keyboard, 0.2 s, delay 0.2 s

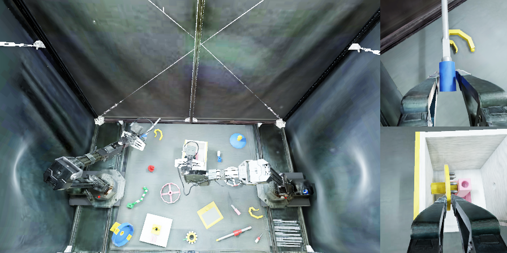R 40 1142 396, 7 69 72, 100 0 -10, 4. L -239 1151 514, 39 71 58, 84 -1 -55, 21. Camera 1236, 3 89 46, 100 -3 0

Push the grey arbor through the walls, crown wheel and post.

R> x4 L> d5 r2 s2 i1 e8 j1 x12
